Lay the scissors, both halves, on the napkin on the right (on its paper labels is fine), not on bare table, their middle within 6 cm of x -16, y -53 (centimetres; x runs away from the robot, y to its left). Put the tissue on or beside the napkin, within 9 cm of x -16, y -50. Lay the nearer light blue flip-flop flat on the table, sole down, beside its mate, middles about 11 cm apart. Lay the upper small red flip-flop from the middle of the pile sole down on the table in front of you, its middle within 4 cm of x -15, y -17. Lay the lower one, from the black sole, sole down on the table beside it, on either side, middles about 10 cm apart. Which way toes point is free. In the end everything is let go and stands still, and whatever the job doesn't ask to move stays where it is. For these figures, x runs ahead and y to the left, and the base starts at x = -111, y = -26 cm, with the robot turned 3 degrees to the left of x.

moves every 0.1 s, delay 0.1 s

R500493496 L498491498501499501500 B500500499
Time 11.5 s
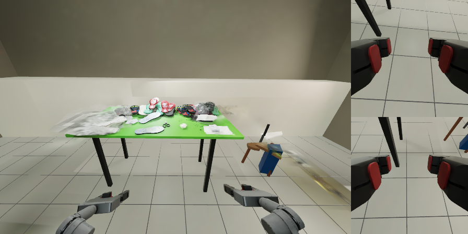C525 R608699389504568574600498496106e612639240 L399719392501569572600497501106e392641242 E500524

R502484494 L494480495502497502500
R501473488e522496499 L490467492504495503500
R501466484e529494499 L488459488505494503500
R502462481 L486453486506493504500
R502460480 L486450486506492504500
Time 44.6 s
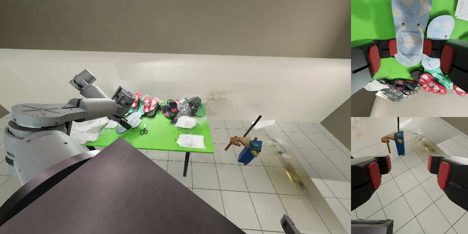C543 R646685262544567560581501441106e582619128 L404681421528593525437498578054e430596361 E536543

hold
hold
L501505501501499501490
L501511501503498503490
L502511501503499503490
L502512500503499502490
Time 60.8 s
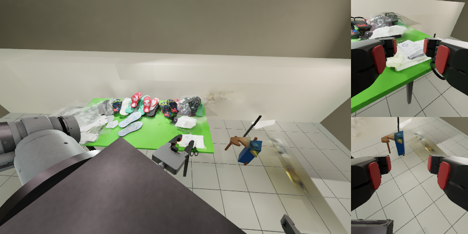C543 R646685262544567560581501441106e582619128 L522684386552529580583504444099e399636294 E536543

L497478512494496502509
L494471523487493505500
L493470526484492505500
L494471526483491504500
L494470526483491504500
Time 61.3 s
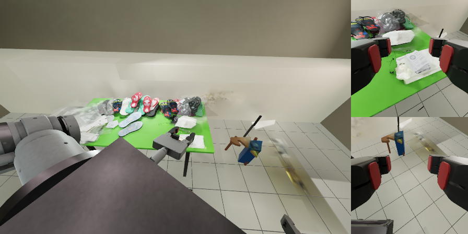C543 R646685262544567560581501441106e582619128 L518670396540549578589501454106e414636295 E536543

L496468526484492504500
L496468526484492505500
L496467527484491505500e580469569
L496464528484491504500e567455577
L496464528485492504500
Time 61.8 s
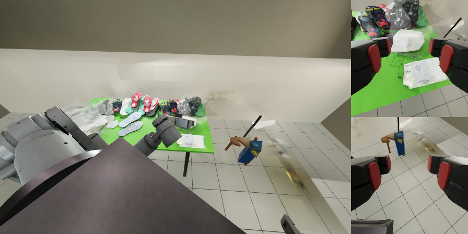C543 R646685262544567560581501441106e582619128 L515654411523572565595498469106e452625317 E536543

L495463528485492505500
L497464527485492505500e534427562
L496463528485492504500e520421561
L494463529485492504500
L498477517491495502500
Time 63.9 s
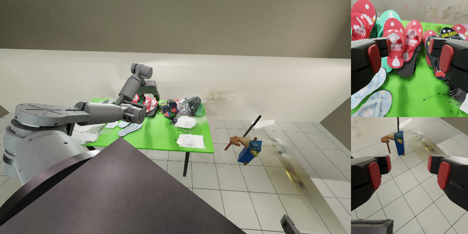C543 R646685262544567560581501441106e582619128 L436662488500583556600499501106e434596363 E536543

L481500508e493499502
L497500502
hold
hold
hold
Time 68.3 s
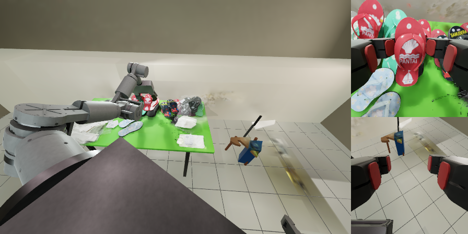C543 R646685261544567560581500441106e582619128 L438666482501587550600502495053e432596363 E536543

L517521441492505502490e507530479
L514523434491505502490e507529478
L512521431491505502490e506529475
L510522426491504501490e505529473
L507519426491504500490e504527473
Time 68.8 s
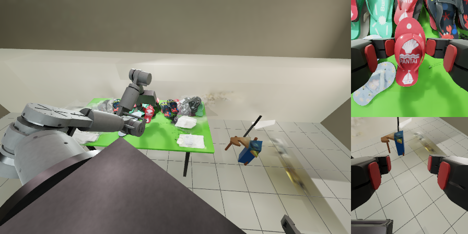C543 R646685261544567560581500441106e583619128 L446676448502593537599503486053e435610352 E536543

L503517428491504500490e503523474
L501515433492503500490e503520475
L500513440493502500490e502517477
L499510449494502500490e501513481
L499507462495501500490e501509486
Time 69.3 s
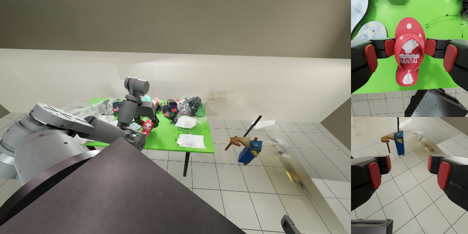C543 R646685262544567560581500441106e583619128 L446682416504597524598501481053e437620341 E536543

L499504478497501500490e500505492
L499502492e500502496
L500501498
hold
hold
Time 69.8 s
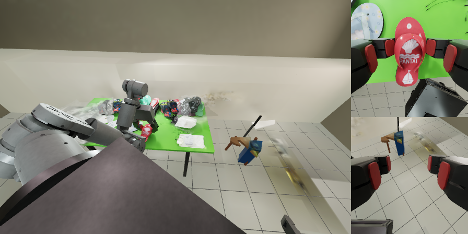C543 R646685262544567560581500441106e583619128 L446684410504598521598501480053e437623337 E536543

hold
L499506500
L500512500
L500513500
L500513500
L499513500
L500509500
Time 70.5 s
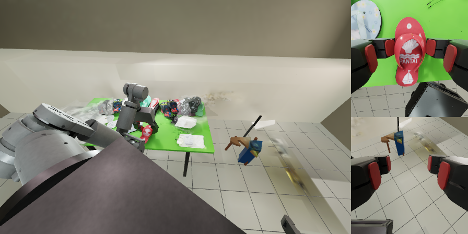C543 R646685262544567560581500441106e583619128 L446689410504598522598501480053e436624335 E536543

L500506500e506501496
L500503500500499500516e507500497
L500500500500499500516
L500499500500500500536
L500500500500500500536
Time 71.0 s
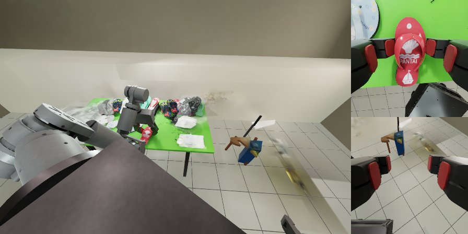C543 R646685262544567560581500441106e583619128 L445691410503598521598501480081e437625333 E536543

L500500500500500500522
L500500500500500500522
L500499500500500500523
L500498500500500500511
L500493500e508496503
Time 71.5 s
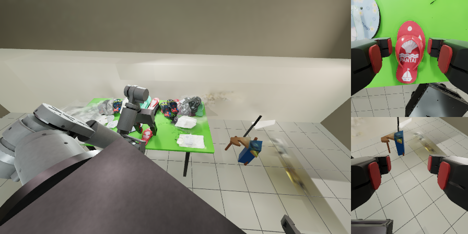C543 R646685262544567560581500441106e583619128 L445691410503598521598501480106e438624334 E536543

L500487500e510494505
L501478500
L500473500
L501462501
L501455500
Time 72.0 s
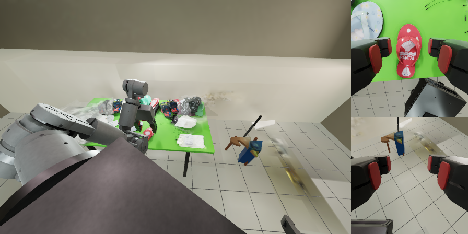C543 R646685262544567560581500441106e583619128 L446679409504598520598500480106e441620338 E536543

L500471501
L500491501e507494504
Le506499499
hold
hold
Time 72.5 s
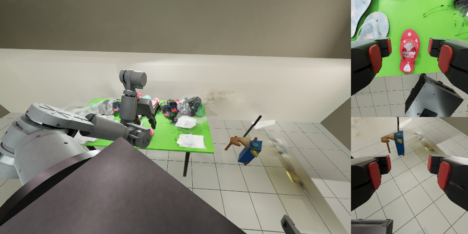C543 R646685262544567560581500441106e583619128 L445671410503598521598501481106e444616343 E536543

hold
L499501502500499500500e500500500
L498501510501496500500e500500501
L496502521503492501500e500499502
L494502533506488502500e501499502
L491502542507485502500e501498503
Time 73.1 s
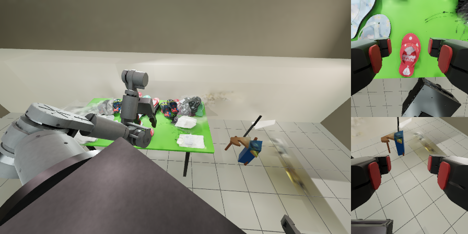C543 R646685262544567560581500441106e583619128 L444672417500597525600502491106e444615344 E536543

L489502549509483502500e501497504
L488500556511482503500e500497504
L487499561513481503500e500496505
L487497564515482502500e501496505
L489494566516483501500e501495505
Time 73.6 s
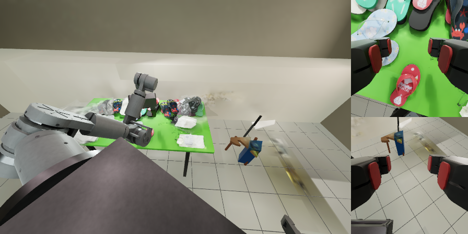C543 R646685262544567560581500441106e583619128 L439673446485590542597504525106e444613346 E536543

L492492567517484500500e501494506
L497489566519487499500e500495506
L502489563519490499500e500496505
L508489559517492498500e501494506
L513490554516494496500e501493507
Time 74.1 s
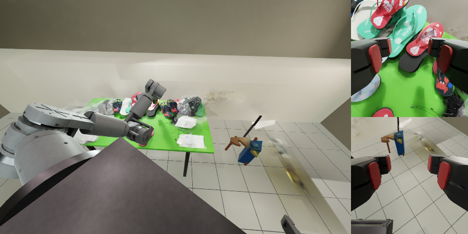C543 R646685262544567560581500441106e583619128 L438669479475574563588491546106e445611349 E536543

L518490549516497495500e501495505
L521493541513499495500e500496504
L523497534511500495500e501496504
L523498527509501495500e501497503
L521499520507502496500e500498502
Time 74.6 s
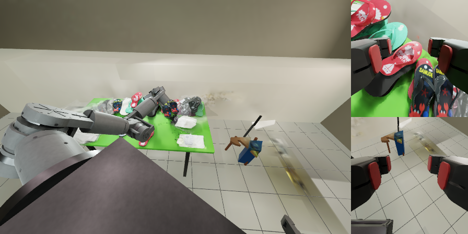C543 R646685262544567560581500441106e583619128 L449666499480560577585471544106e445608351 E536543

L516500514505502497500e500498502
L509500508502501498500e500499501
L503500503e500499501
hold
hold
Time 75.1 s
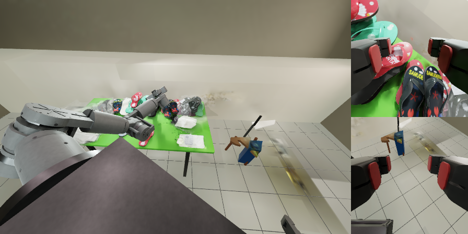C543 R646685262544567560581500441106e583619128 L453665503483557580585467542106e445607352 E536543

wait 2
L498503502500499500460
L496506504500498500460
L495506505500498500510
L496503505501498500493
L499504503501499500493
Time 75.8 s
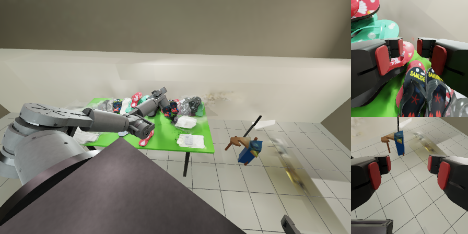C543 R646685262544567560581500441106e583619128 L452668505480557580583466544058e445605354 E536543

L500507502500500500479
L500508501
L500508501500500500517
L501506501
L501506501500500500513
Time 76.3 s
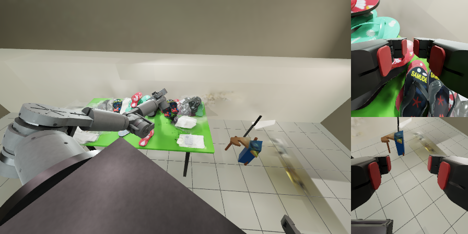C543 R646685262544567560581500441106e583619128 L452672505480557580583467545048e445603355 E536543

L501506501
L500506501
L500505501500500500517
L501504501
L501504501500500500518
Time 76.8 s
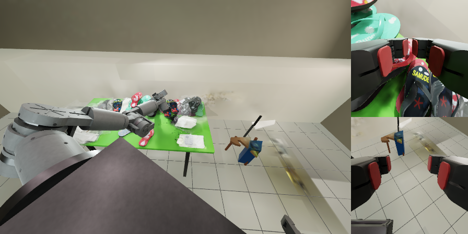C543 R646685262544567560581500441106e583619128 L452675506481557580583466545047e445602356 E536543

L500505501500500500495
L500504501
L500504501500500500524
L500504501
L500503501500501500509
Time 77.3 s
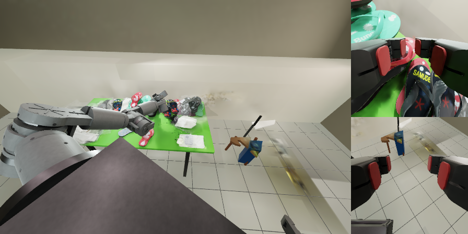C543 R646685262544567560581500441106e583619128 L452677506481557580583466545044e445601357 E536543

L500502500500500500505
L500503500500500500486
L500503501
L501504500500500500496
L500503500500500500485
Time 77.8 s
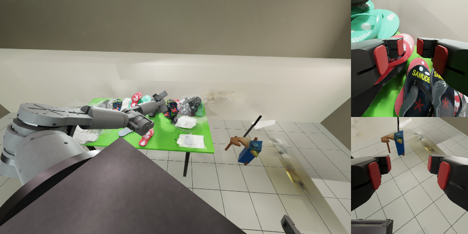C543 R646685262544567560581500441106e583619128 L452678506481557580583466545015e445600358 E536543

L500503500500500501496
L501503500500500501506
L500502501500500500505
L500502501500500500505
L500501500500500500496
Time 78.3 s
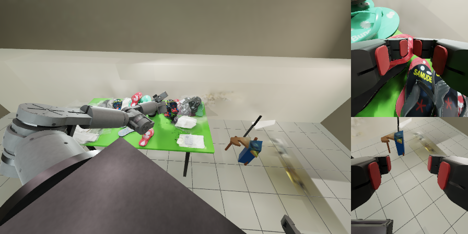C543 R646685262544567560581500441106e583619128 L453679507481557580583466544003e445599358 E536543

hold
hold
hold
hold
hold
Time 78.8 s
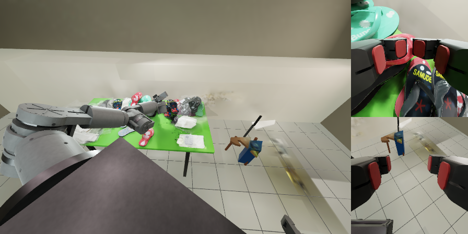C543 R646685262544567560581500441106e583619128 L453679507481557580583466544002e446599358 E536543

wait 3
L501488500
L501476499
L499469499
L500467499
L500466499
L500466500
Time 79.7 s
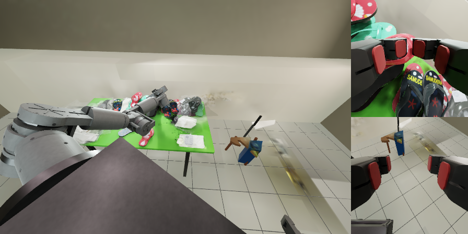C543 R646685262544567560581500441106e583619128 L452663507481557580583467544002e446601356 E536543

L500481500
L501495500
hold
hold
hold
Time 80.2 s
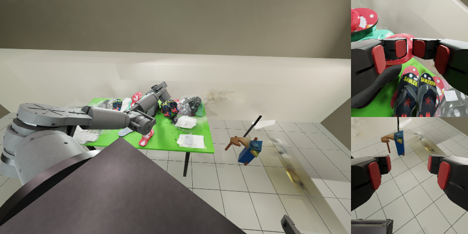C543 R646685262544567560581500441106e583619128 L452657507481556580583466544002e447602355 E536543

L500500498e499502499
L499499491500499502498e498507496
L500499482501498504498e497513493
L504499472501498506498e496519489
L511503460501498507498e495522485
L519507448502498506498e494526481
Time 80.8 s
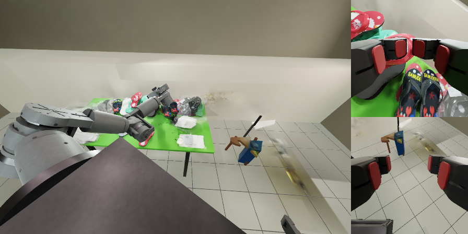C543 R646685262544567560581500441106e583619128 L454656496474554580584472546002e445609351 E536543

L527513435501499505498e493528477
L532520422500500503498e493528474
L533526411499500501498e492528471
L531532402497501499498e492527469
L525534398495502498498e491525469
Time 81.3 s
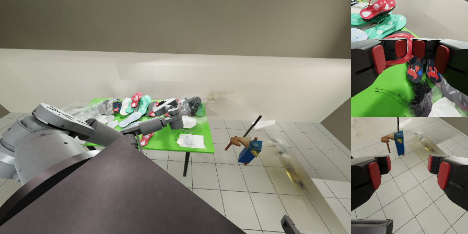C543 R646685261544567560581500441106e583619128 L471667455472553580585475546002e441622338 E536543

L516535399493501497498e491522469
L509532406492501497498e492518471
L504526419493501498498e493514475
L500519439494500499498e495510481
L498511463496500499498e497506489
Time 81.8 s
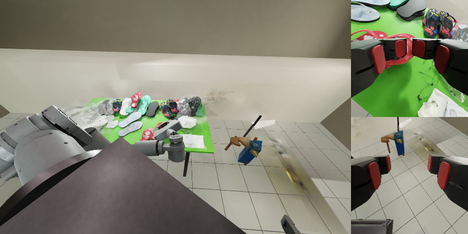C543 R646685262544567560581500441106e583619128 L476682410476564574585477547002e438631325 E536543

L499504486e497503495
L499501497
hold
hold
hold
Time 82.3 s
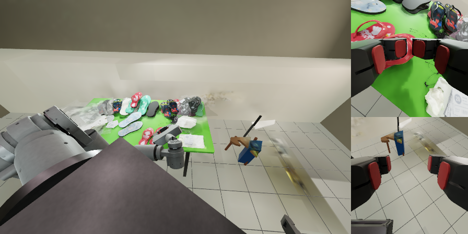C543 R646685262544567560581500441106e583619128 L476683406477565572585477547002e437632322 E536543

hold
L500506501
L500512501
L501511500
L500510500e499504489
L500511500e499505488
L500508499
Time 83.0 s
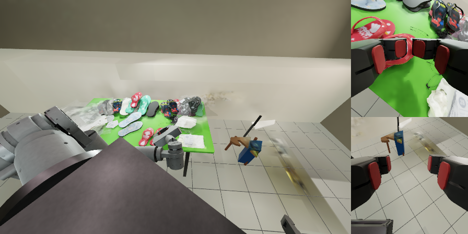C543 R646685262544567560581500441106e583619128 L475687407476565573584477548002e436633321 E536543

L500505500
L500501500500500500514
L500498500500500500512
L500496500500500500526
L500496500500500500510e502501494
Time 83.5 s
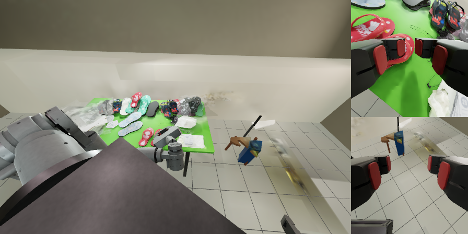C543 R646685262544567560581500441106e583619128 L476688407477565573585476548027e436633319 E536543

L500497500500500500518e502502493
L500498500500500500525
L500496500
L500493500500500500515
L500482500
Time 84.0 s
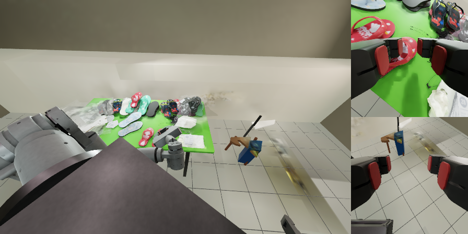C543 R646685262544567560581500441106e583619128 L475686407477565573585477548044e437633318 E536543

L500473500
L501472500500500500540
L500475500500500500540
L500479500500500500540
L500481500500500500528
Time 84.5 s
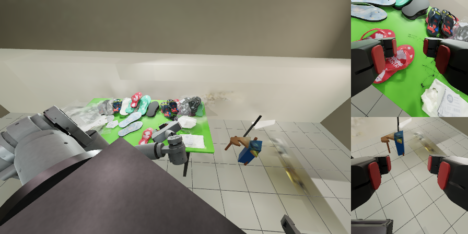C543 R646685262544567560581500441106e583619128 L475672407476565572585478548101e441632320 E536543

L500490500500500500512
L500497500e502501496
Le501502495
hold
hold
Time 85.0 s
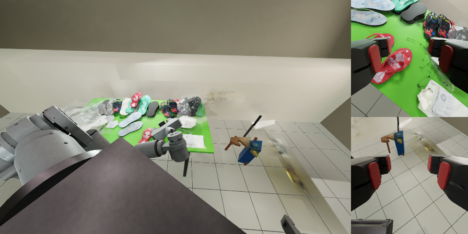C543 R646685262544567560581500441106e584618127 L475669407477564573585477548106e443631321 E536543

hold
R496503503500497501500
R492507506501494501500
R491508506501493500500
R492508506500493499500
R491508506500493500500
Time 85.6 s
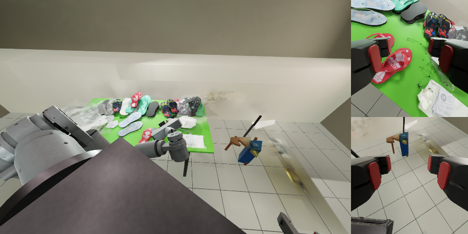C543 R643686265538566565586501449106e588616125 L475669407477565573585477548106e443631321 E536543

R490508507501492500500e519491493
R490508507501492500500
R491509506500493500500
R495505504500496500500
R495505504500495500500
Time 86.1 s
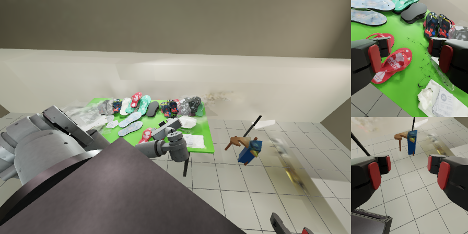C543 R638692267529566569592502460106e596612122 L475669407477565573585477548106e443631321 E536543

R492508506500493500500
R491507508501492500500
R490508507501493500500
R491508507500493500500
R493506505500495500500
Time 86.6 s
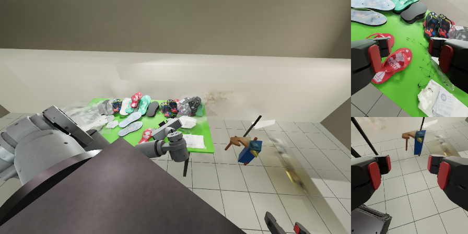C543 R634695271521565573596502471106e602610122 L475669407477565573585477548106e443631321 E536543

R494506504500495500500
R492507506501493500500
R491508507501492499500
R491508507500492499500
R490508507500492500500e522494507
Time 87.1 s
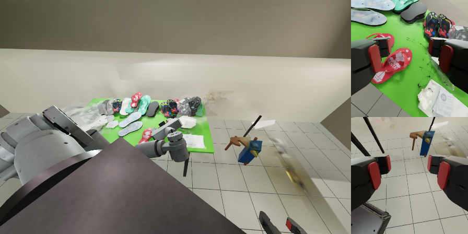C543 R629699274512565575598502483106e610608124 L475669407477565573585477548106e443631321 E536543

R495505505501495500500
R494505505501495500500
R492507506500494500500
R491508507500493500500
R491508507501492500500
